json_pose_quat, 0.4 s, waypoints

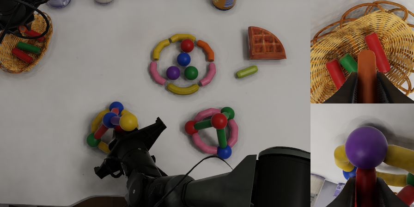R 221 83 49, 68 31 -67, -59 77 -25, 17. L 453 322 86, 13 10 -99, 60 -80 0, 16. Camera -2 4 805, 36 1 -93, 2 -100 -1
{"right": {"position": [0.221, 0.083, 0.049], "rotation": [0.406, -0.341, 0.847, 0.017], "gripper": 0.017}, "left": {"position": [0.453, 0.322, 0.086], "rotation": [0.025, -0.945, -0.317, -0.077], "gripper": 0.016}}

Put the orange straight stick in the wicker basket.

{"right": {"position": [0.222, 0.081, 0.048], "rotation": [0.405, -0.341, 0.848, 0.015], "gripper": 0.005}, "left": {"position": [0.453, 0.322, 0.072], "rotation": [0.025, -0.944, -0.320, -0.075], "gripper": 0.001}}
